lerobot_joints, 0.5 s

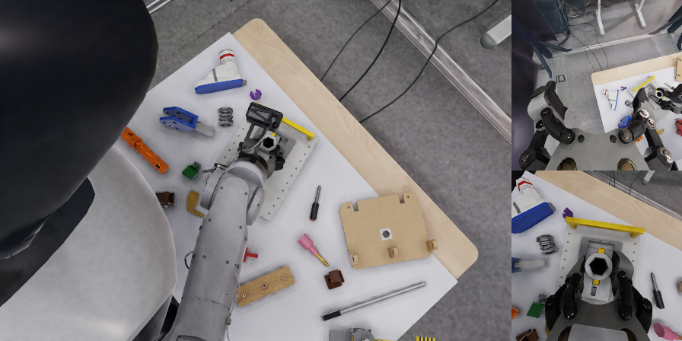R joints -85 -93 54 -78 -94 10 31, 389 54 68, 64 32 -69, 46 -89 2, 43. L joints 83 -85 -116 -117 62 -33 -69, 456 347 331, 78 -20 -59, -25 -97 0, 121. Camera 142 -192 1115, 17 20 -96, 76 -65 0
{"right_j1.pos": -84.6, "right_j2.pos": -92.8, "right_j3.pos": 54.2, "right_j4.pos": -77.6, "right_j5.pos": -94.0, "right_j6.pos": 10.4, "right_j7.pos": 31.2, "right_grip.pos": 36, "left_j1.pos": 83.4, "left_j2.pos": -84.9, "left_j3.pos": -116.4, "left_j4.pos": -117.2, "left_j5.pos": 62.1, "left_j6.pos": -32.8, "left_j7.pos": -69.2, "left_grip.pos": 100}

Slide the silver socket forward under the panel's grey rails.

{"right_j1.pos": -82.8, "right_j2.pos": -93.8, "right_j3.pos": 54.5, "right_j4.pos": -75.2, "right_j5.pos": -93.8, "right_j6.pos": 10.1, "right_j7.pos": 30.8, "right_grip.pos": 30, "left_j1.pos": 83.4, "left_j2.pos": -84.9, "left_j3.pos": -116.4, "left_j4.pos": -117.2, "left_j5.pos": 62.1, "left_j6.pos": -32.8, "left_j7.pos": -69.2, "left_grip.pos": 100}
